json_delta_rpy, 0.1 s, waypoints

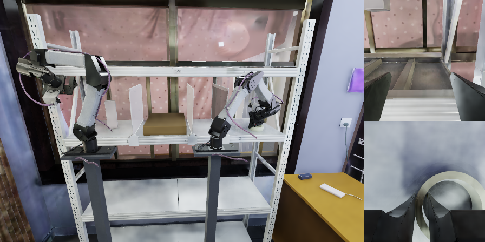R 322 -638 26, 76 28 -58, 34 -94 -1, 16. L 188 474 324, 83 2 -55, -1 100 1, 87. Camera -778 -92 405, 96 -5 -29, -6 -100 0

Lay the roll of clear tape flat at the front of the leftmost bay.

{"right": {"position": {"x": -14.6, "y": 6.1, "z": 26.2}, "rotation": {"roll": 0.5, "pitch": 0.0, "yaw": 0.0}, "grip": 0.00}}
